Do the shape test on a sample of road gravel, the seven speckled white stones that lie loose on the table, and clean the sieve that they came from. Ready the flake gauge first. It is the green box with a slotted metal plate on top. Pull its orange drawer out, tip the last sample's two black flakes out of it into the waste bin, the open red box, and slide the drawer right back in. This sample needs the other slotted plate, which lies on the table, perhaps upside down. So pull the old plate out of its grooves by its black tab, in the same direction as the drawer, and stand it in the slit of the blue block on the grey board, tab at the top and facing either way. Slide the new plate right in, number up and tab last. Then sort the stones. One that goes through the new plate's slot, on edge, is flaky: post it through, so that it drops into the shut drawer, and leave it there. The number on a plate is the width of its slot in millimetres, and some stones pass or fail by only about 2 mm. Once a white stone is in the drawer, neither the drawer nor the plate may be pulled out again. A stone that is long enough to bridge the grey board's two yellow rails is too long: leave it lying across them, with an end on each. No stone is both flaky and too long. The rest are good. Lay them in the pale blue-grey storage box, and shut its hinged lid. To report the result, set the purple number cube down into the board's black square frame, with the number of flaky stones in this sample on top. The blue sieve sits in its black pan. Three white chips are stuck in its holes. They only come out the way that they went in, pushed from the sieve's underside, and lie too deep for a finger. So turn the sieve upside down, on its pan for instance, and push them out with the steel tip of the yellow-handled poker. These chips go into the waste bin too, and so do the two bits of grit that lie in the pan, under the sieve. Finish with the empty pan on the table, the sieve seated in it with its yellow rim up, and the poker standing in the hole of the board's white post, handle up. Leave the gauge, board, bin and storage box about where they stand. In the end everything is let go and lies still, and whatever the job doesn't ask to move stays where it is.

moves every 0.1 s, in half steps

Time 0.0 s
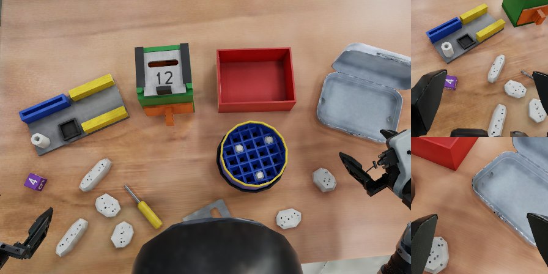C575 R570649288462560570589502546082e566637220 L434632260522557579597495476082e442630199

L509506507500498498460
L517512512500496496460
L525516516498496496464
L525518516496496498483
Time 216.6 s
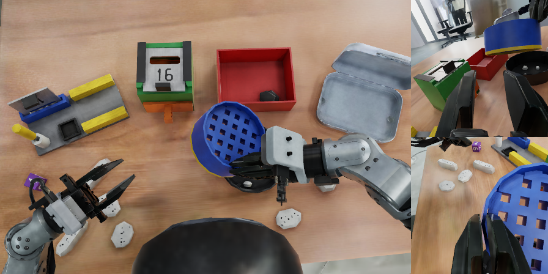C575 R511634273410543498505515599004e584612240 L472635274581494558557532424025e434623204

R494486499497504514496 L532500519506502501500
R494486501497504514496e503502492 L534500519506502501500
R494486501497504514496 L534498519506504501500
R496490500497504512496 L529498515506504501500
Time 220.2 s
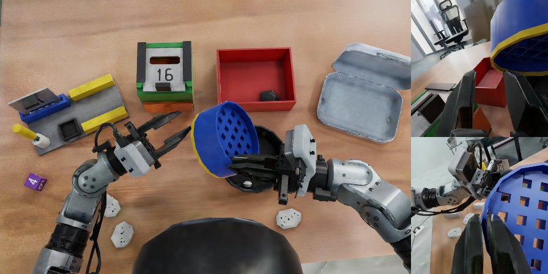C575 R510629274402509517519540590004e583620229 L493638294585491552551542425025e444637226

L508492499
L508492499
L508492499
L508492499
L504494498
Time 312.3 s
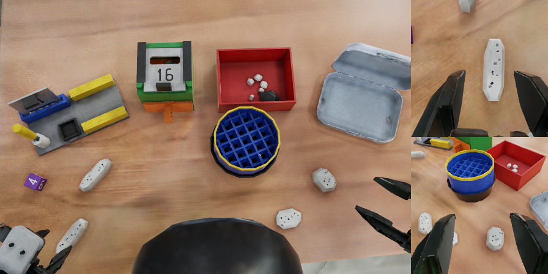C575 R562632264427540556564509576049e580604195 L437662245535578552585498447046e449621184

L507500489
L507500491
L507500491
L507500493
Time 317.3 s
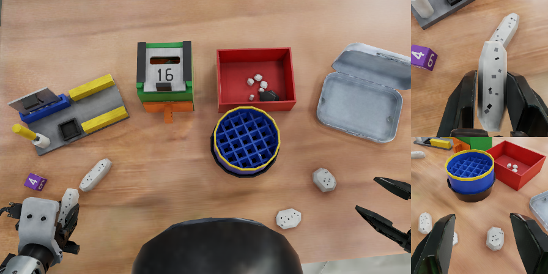C575 R562632264427540556564509576049e580604195 L440659261507569572599505485024e455633191

L499492530508472503490
L497494528508472503490
L497494528508474503490e508520525
L497494528508472503490
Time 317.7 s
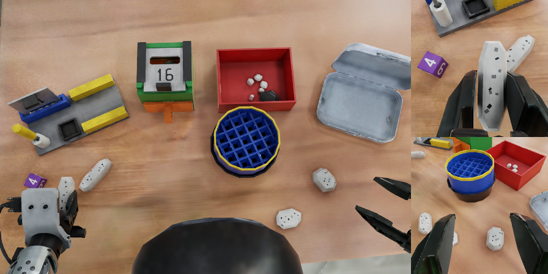C575 R562632264427540556564509576049e580604195 L438658266492566575600507504024e458638196

L503490532512474501490
L509488533514478499490
L505486533514476497490
L501484534516472498490
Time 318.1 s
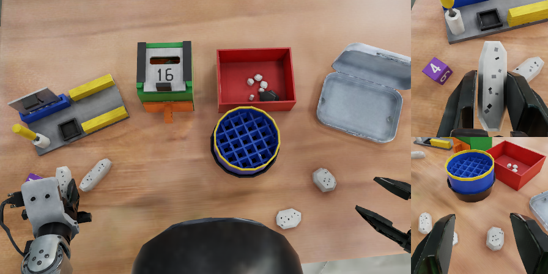C575 R562632264427540556564509576049e580604195 L437657271480561577598506521024e458640199

L501486528514478497490
L500488526510480497490
L497488530508482497490
L497488536509480493490e508518547
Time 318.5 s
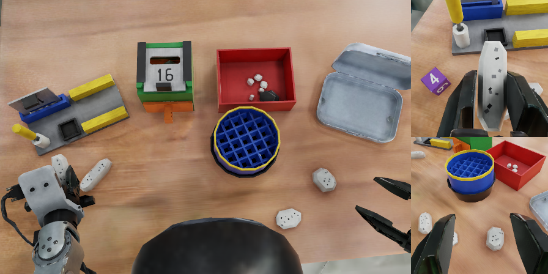C575 R562632264427540556564509576049e580604195 L436655276470556577594501535024e462644206

L496494526507484495490e501508530
L502500526501490494490
L503498532499494494490
L507500537495496493490
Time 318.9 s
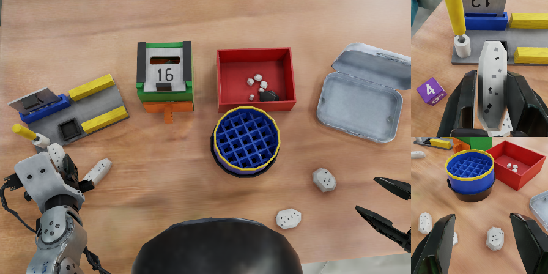C575 R562632264427540556564509576049e580604195 L435654281466556576591498542024e461646214

L505504533491496493490
L507506533491496493490e491500555
L507504535491498493490e489496549
L509504537493500491490
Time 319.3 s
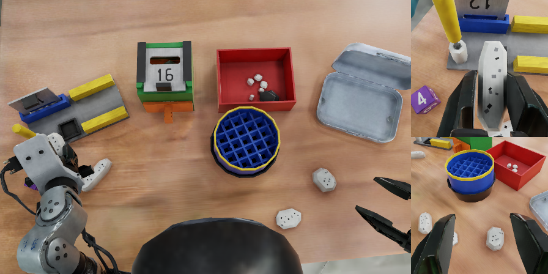C575 R562632264427540556564509576049e580604195 L435654287465561571589497546024e460646224

L511500529497500494490
L510502525494502495490
L513502531494504497490
L514500542494506495490
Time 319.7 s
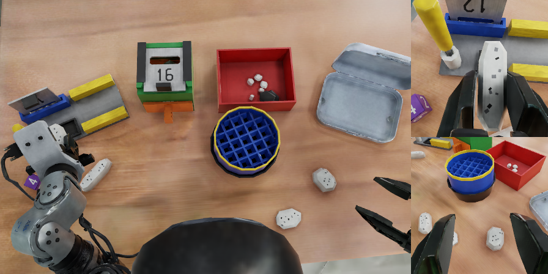C575 R562632264427540556564509576049e580604195 L435655290466565568588496547024e460645230

L514502542492506497490
L516500542492506497490
L518500542490506497490
L518500542492506495490
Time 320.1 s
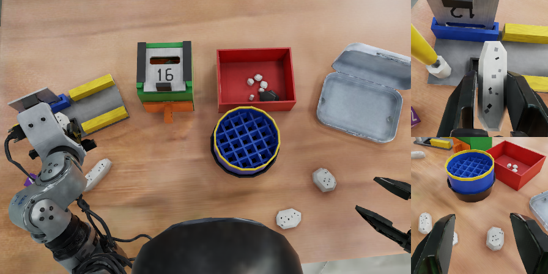C575 R562632264427540556564509576049e580604195 L435656296469569565588496547024e458643236

L514498538492506497490
L515498536494506497490
L515496536496506498490e480484518
L513496533496506500490e475484514
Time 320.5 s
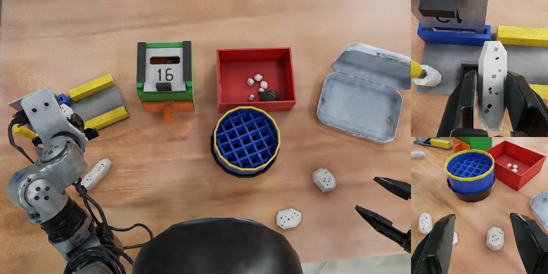C575 R562632264427540556564509576049e580604195 L436657300471573561589497546024e457640240

L515494534498506498490
L521494532498508498490
L515492530500506498490
L511490527500506500490
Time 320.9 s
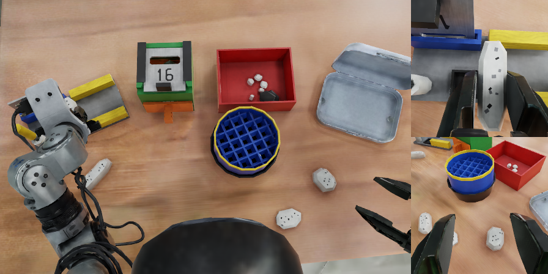C575 R562632264427540556564509576049e580604195 L438658304474576560590496544024e454638242

L508490525e477484510
L508490523500504502490e475482508
L512490523
L518494522500504498490
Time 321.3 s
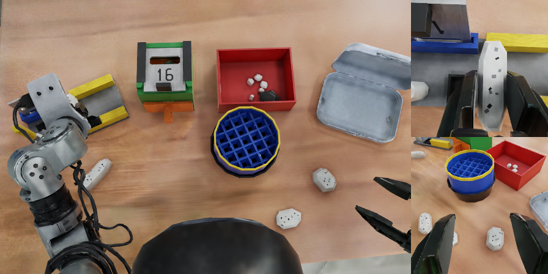C575 R562632264427540556564509576049e580604195 L438658306475577559590497544024e451636243

L512488521
L508488521500504500490e485484511
L506488521e481482508
L510488521
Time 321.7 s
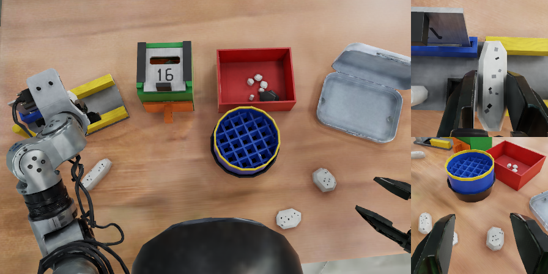C575 R562632264427540556564509576049e580604195 L438659307475578557590497543024e449635243

L516490522
L510488521502504500490
L506488521
L504488518
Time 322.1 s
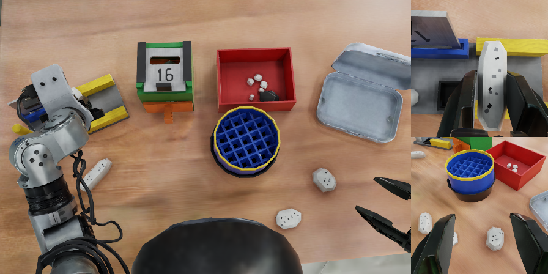C575 R562632264427540556564509576049e580604195 L439659309477579557591496542024e449634245

L504488518500502502490
L504486520e491484513
L502486516e489486509
L505488513
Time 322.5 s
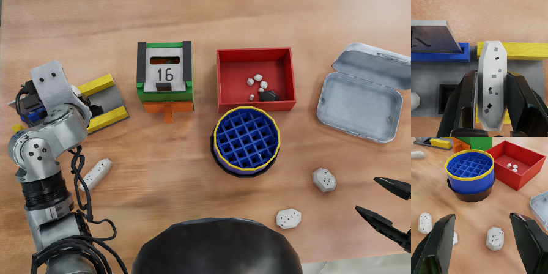C575 R562632264427540556564509576049e580604195 L439659310477580556591497542024e447632246

L509490511
L505488511
L503488510
L503488510
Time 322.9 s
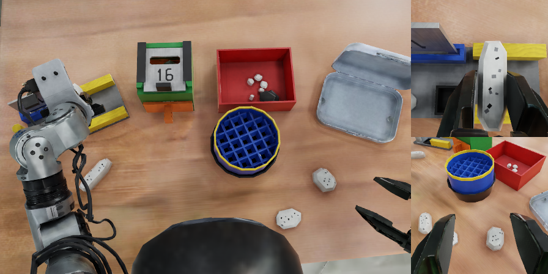C575 R562632264427540556564509576049e580604195 L439658311477579557591497542024e447632246

L501492506
L500496502
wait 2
L500502500
L500506500
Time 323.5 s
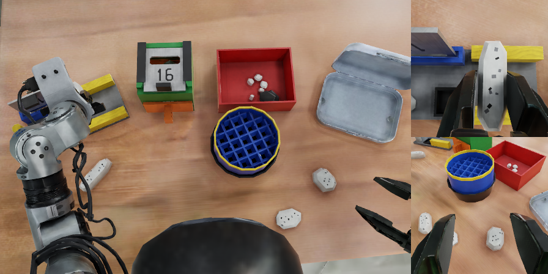C575 R562632264427540556564509576049e580604195 L440658311477579557591496541024e447632246

L500510500
L498512498
L498512498
L498512498
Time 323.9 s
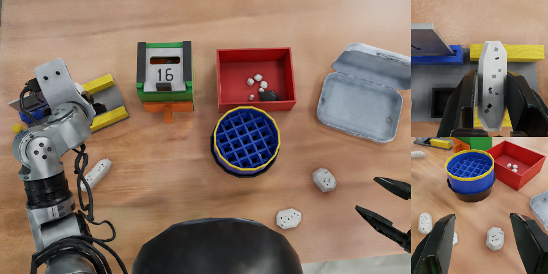C575 R562632264427540556564509576049e580604195 L440659311477579558591496541024e447632246

L500512498498500502490
L500512498
L498514498
L500514498
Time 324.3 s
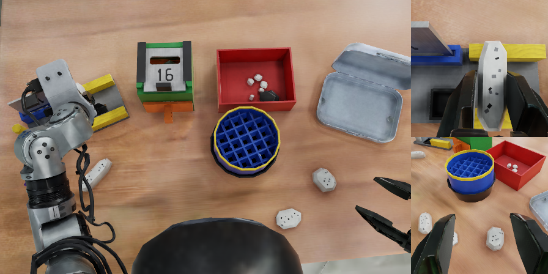C575 R562632264427540556564509576049e580604195 L440660312477579557591497541024e447632246

L498516496
L498514496
L500514496
L500512498
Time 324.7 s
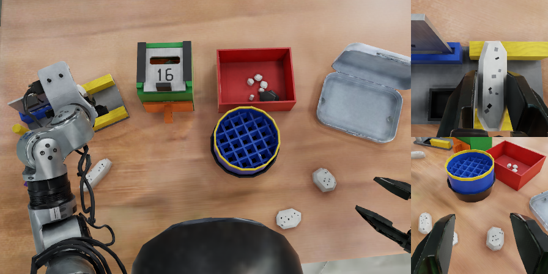C575 R562632264427540556564509576049e580604195 L440662311477579557591497541024e447633245

L500512498
L500508498
L500508498
L500506498
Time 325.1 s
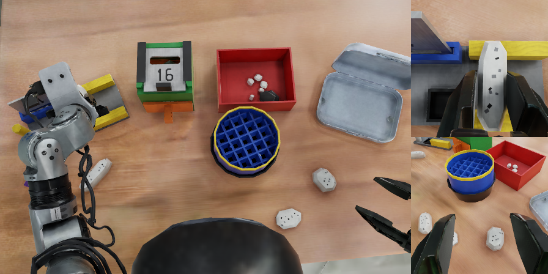C575 R562632264427540556564509576049e580604195 L440662311477579557591497541024e448633245

L500506496
L498504498
L498502498
hold
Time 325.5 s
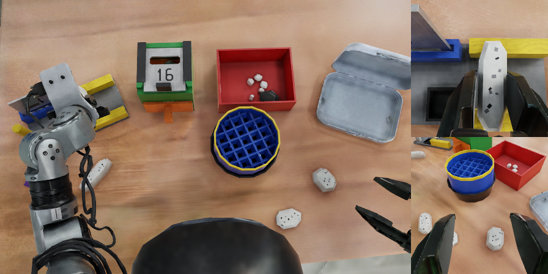C575 R562632264427540556564509576049e580604195 L440663311477579557591497541024e448633245

hold
L500500500498498500514
L500500500498498500508
L502484496498500500506
L503470490
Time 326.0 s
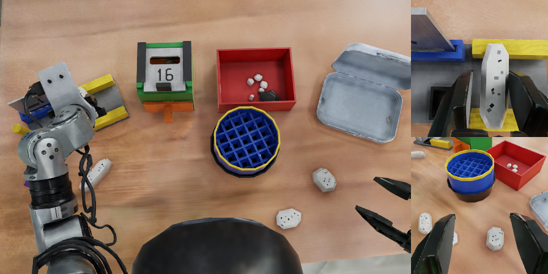C575 R562632264427540556564509576049e580604195 L439662311476579556591498542032e448633244

L510456477508508497514
L512454463516514496514
L512468459520520496508
L507478467520522496500
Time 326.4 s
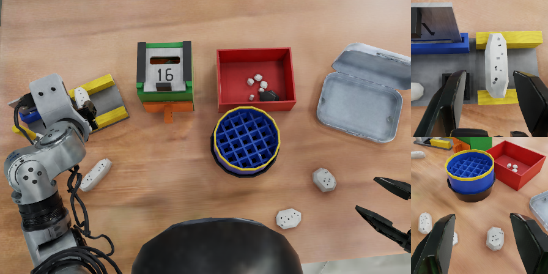C575 R562632264427540556564509576049e580604195 L440656304481575563593494535045e446635238

L507488471520522496500e468502435
L504490478516516498500e473498443
L504492478516518500500
L510496479514524499500
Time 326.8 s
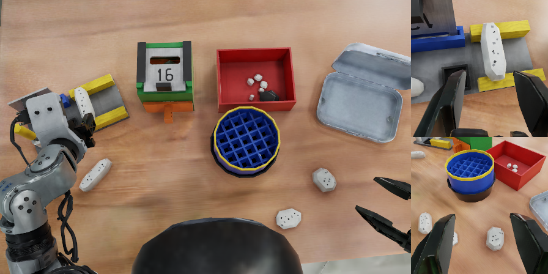C575 R562632264427540556564509576049e580604195 L442656299491569571597489523045e441635228

L503500472514526501500
L502496476510532501500
L504500474506538503500
L502502478500542504500
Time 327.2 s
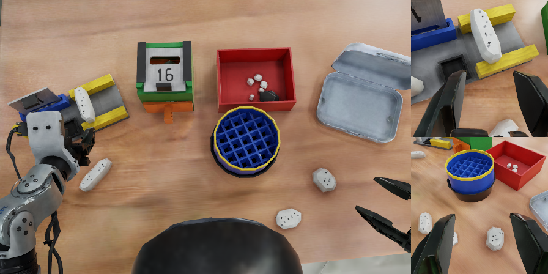C575 R562632264427540556564509576049e580604195 L443656294506566575599489501045e436631220

L504506480496542504500
L504508482490542503500
L502514480484540504500
L502514478481538506500
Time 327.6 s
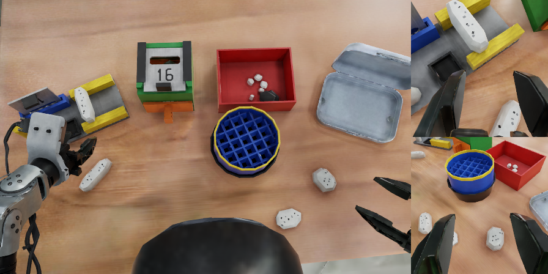C575 R562632264427540556564509576049e580604195 L445657291524571567596491475045e431623219

L500516474479536508500
L501514470477534510500
L499512468477532512500
L498510478483520508500
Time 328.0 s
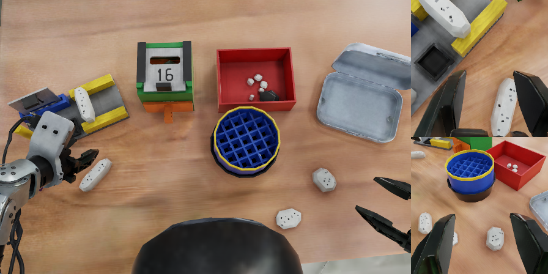C575 R562632264427540556564509576049e580604195 L446658287532580551589492456045e428615221

L496510478485516511500
L496508478485512511500
L494508475483514514500
L496508480485510511500
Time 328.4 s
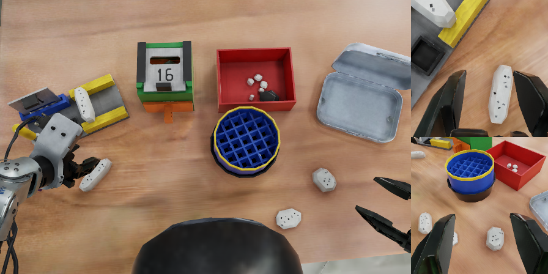C575 R562632264427540556564509576049e580604195 L447659283532585541585493447045e427612223

L494508481487508511500
L492506479487504511500
L492504481489504511500
L492504481489504511500
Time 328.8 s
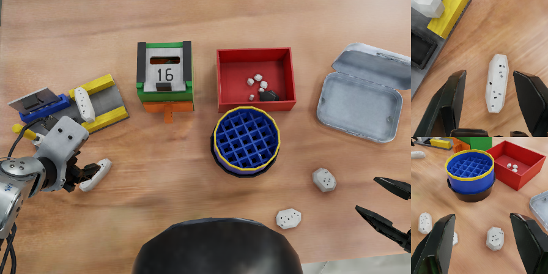C575 R562632264427540556564509576049e580604195 L447660280529589534582494443045e426610225

L494504483489504509500
L493504485489502509500
L493504487491500507500
L491504489493500507500
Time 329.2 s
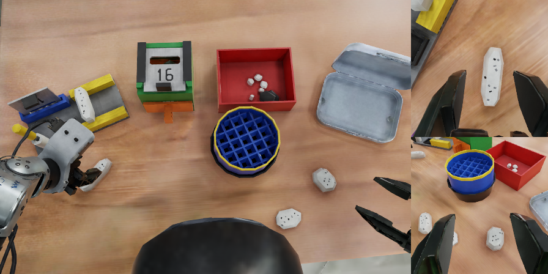C575 R562632264427540556564509576049e580604195 L448660278527592528580494441045e426609226

L491502489493500507500
L491502491493500507500
L491502491493500507500
L491502489493500507500
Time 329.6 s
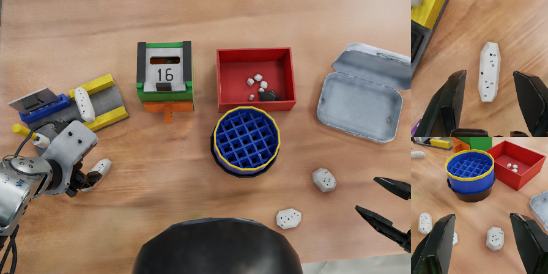C575 R562632264427540556564509576049e580604195 L448661277525594525579495439045e426608227

L491502489493500507500
L491502489493500507500
L491502491493500507500
L491502491493500507500
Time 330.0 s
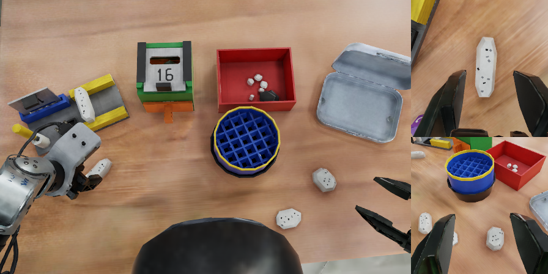C575 R562632264427540556564509576049e580604195 L448661275523595521578495438045e426608228

L489502491493500507500
L489502489493500507500
L491502493495498506500
L490502497
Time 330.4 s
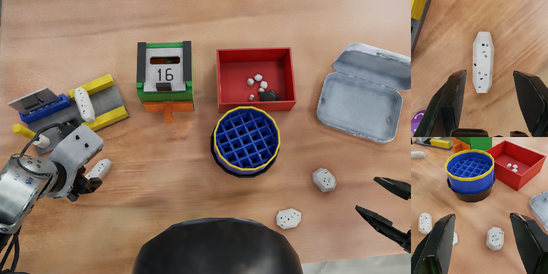C575 R562632264427540556564509576049e580604195 L448661274521596518577495436045e426607229

L490500499
L492500501
L492500501
L492500501
L492500501
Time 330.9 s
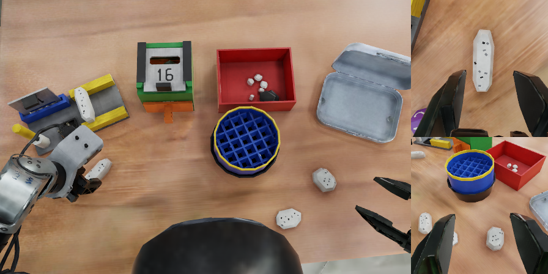C575 R562632264427540556564509576049e580604195 L448661273520596517577495437045e426607229

L494500501
L496500502
hold
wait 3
L500510502
